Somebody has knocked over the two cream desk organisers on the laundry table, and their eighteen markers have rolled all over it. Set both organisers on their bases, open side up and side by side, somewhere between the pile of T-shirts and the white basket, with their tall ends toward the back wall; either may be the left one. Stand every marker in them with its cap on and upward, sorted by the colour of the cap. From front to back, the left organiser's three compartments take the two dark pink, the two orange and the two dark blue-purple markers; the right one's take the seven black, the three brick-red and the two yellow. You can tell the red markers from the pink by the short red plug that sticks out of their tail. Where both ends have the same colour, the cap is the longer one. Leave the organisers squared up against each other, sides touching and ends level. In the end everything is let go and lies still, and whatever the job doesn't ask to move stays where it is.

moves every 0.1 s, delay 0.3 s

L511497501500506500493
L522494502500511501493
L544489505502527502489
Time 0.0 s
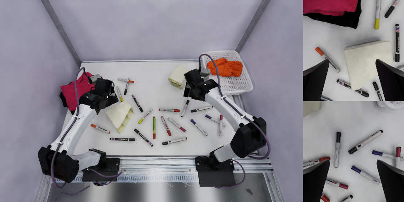C560 R561700375529576558594489467084 L433696363473574562590497543084

L560485508504539504493
L570481514509548506489
L575479520514552506493
L577481526520553508489
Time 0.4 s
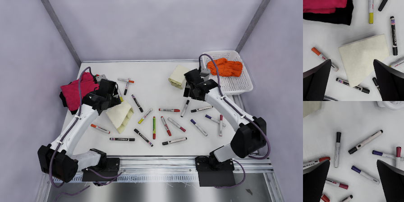C560 R561700375529576558594489467084 L440696362481575563595499530074

L577486528523554509493
L577493530526553510489
L576496533529552510493
L576496536534551510489
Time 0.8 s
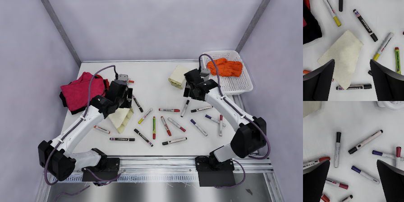C560 R561700375529576558594489467084 L461694365510569571598505481062

L577495537538551509493
L577494538543550508489
L576493539546549506493
L574493539549547504488
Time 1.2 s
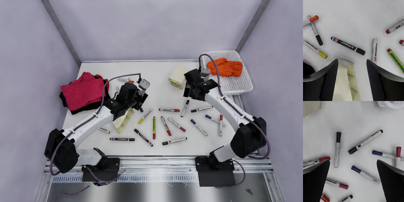C560 R561700375529576558594489467084 L480700372538560570576523439049

L573491539552546503493
L570491538555545502492
L567490537557543501500
L562486539560541498500
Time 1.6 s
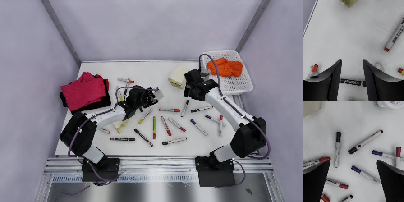C560 R561700375529576558594489467084 L499711381564546562539550423036

L559477542563539495500
L551470537563536493500
L544470529561534492500
L532468516551527493500
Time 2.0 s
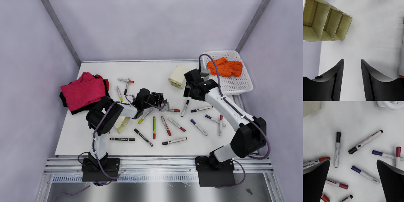C560 R561700375529576558594489467084 L517725391584532545504578437031

L522468508542522493500
L513468500529515494500
L509469500521510494500
L504474500514506495500
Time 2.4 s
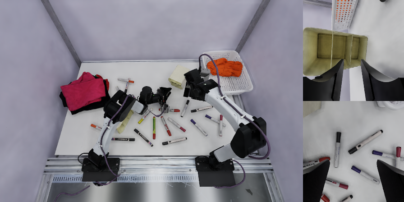C560 R561700375529576558594489467084 L529727401595512528495597477031

L502480502510503496500
L501484503507502497500
L501485504506501497500
L501487504505501497500
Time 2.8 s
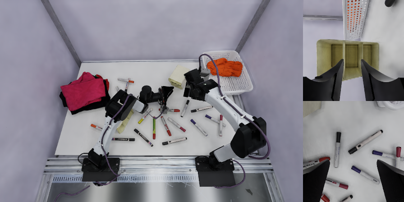C560 R561700375529576558594489467084 L531723400598505520496600493031

L500491503503501498500
L500497502
hold
L500503500
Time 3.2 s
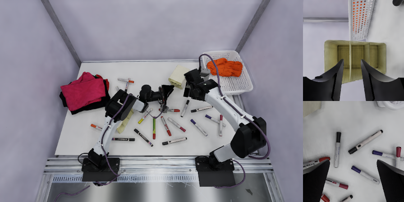C560 R561700375529576558594489467084 L531720401598502519499600498031

L500503500
hold
hold
L507500504
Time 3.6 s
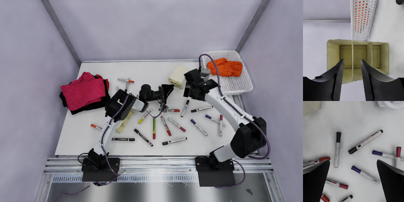C560 R561700375529576558594489467084 L531719401598501518499600499031

L514500508
L518500511
L518504510
L517508507496499502500
L519509505496500502500
